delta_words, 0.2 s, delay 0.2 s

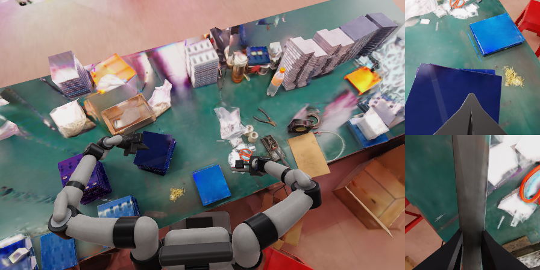R 277 1257 315, 0 100 -1, 8 1 100, 18. L -262 1046 365, 74 67 -2, -3 0 -100, 0. Camera 1354, 0 92 38, 100 0 0

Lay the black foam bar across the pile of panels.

R left 53 up 10 near 14 ccw 6 close 7 L right 0
